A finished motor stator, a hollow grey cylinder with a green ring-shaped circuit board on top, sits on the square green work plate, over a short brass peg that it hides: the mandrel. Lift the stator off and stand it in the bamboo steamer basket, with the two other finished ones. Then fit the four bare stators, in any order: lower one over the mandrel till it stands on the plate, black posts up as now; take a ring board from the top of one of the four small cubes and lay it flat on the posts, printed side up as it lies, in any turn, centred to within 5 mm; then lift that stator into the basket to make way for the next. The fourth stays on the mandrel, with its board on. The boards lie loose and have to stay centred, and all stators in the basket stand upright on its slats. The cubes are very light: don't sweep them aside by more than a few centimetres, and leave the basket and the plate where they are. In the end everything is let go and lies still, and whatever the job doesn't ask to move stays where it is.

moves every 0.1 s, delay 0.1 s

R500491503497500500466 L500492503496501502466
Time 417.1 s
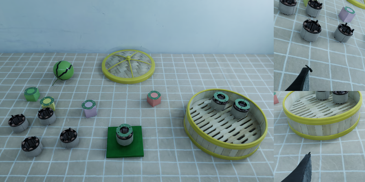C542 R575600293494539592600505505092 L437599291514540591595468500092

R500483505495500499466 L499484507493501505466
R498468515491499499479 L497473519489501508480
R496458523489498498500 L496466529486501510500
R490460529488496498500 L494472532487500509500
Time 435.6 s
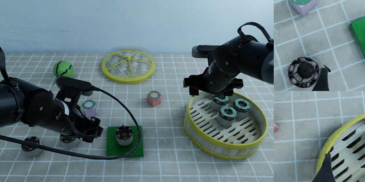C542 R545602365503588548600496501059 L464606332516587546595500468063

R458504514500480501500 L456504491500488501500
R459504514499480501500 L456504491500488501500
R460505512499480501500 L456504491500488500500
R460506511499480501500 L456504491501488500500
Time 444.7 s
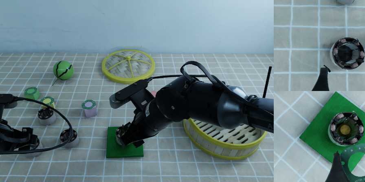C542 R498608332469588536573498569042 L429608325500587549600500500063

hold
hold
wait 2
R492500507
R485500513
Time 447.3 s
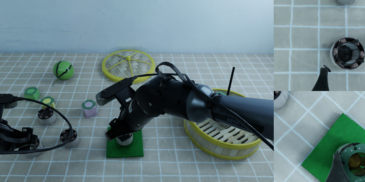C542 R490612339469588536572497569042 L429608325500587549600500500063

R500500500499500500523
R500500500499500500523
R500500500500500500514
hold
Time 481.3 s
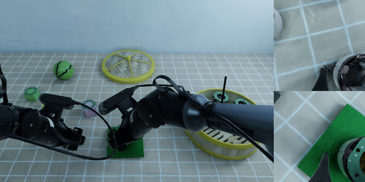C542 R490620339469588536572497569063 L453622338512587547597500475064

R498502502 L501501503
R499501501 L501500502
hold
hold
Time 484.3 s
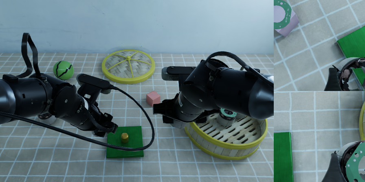C542 R530602341505589546600497494046 L478609339520588542589501455046

R553487502502526498490 L524493501501506499490
R539488501502518498490 L517493501502504499490
R536490500502516498490 L516494501502504499490
R534492500502515498490 L516494502501503499490
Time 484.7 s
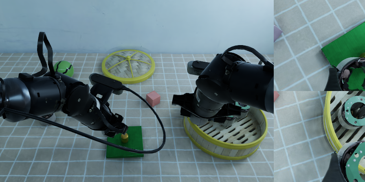C542 R542600341516589543595497470046 L484609338522589541587501450046

R535493500502516498490 L516494502502503499490
R528492500502512498490 L512493502502502499490
R525494500502510498490 L510494502502502499490
R522496500502508498490 L509494503502502498490
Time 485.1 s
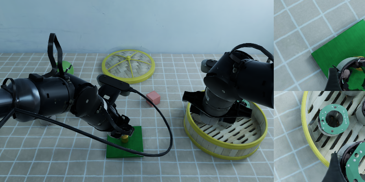C542 R548600342521589541591497459046 L487610338523589540585501448046

R522497499501508497490 L509494503502502498490
R521497499501507497490 L509494503502502499490
R520497500502507497490 L510493503502502498490
R519498500502507498490 L510493503502502498490
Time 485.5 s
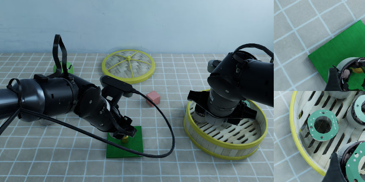C542 R551601342524589540588497453046 L489611338524589539584501446046

R519498500501507498490 L509493503502501498490
R518498500501506498490 L508493503502501498490
R515497500501504497490 L507492503502501498490
R512497499501503497490 L505491503502501498490
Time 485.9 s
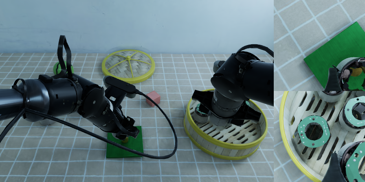C542 R553602342525589539586498449046 L490611338524589539584501445046

R511496499501502497490 L505491503502500498490
R510496499501502497490 L504491502
R510496499501501497490 L504492502
R510496499501501497490 L503493502
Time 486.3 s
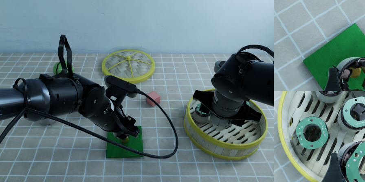C542 R554602342527588539586497449046 L491611338525589539583501445046

R508496499 L502494502
R506496499 L501495501
R503496500 L501496500
R502498500 L501497500
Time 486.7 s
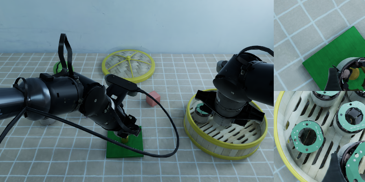C542 R556601342528587540585496448046 L491610339525588540583501445046

L500497500
hold
hold
hold
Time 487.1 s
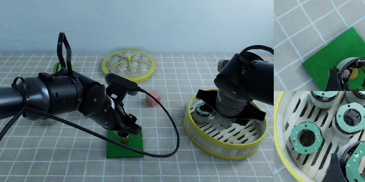C542 R556601342528587540585496448046 L491609339525588540583501445046

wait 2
R500503499 L501502499
R501505497 L503504499500501500490
R501507496 L504505498
R501508497 L503507498
R499508499 L502509499
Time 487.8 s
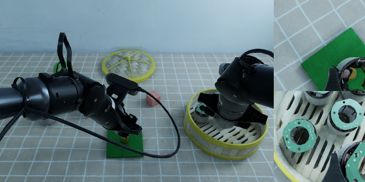C542 R557603340530588538585494447046 L492609339526588541583501444046

R498507501 L501510499
R498508502 L500510498
R497508502 L499511498
R497509502 L499511497
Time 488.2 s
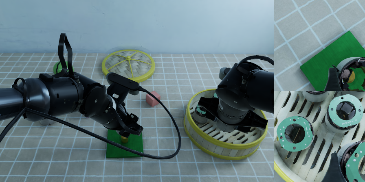C542 R558605340529588538585495447046 L492609339527587542583501444046

R497510502 L499511497
R497511502 L499511497
R497512502 L499511498
R497513502 L500512498
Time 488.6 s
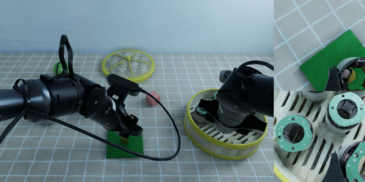C542 R558607340529587540585496447046 L492610339526587541583501444046

R497514502 L500511499
R497515502 L500510499
R497515503 L500509500
R497512502 L500506500
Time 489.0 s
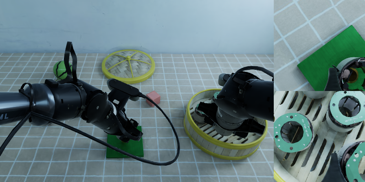C542 R558610340529587540585496447046 L492614338526588540583501444046

R497512502 L500506501
R497513502 L500507501
R497515503 L500509501
R497515503 L500510500
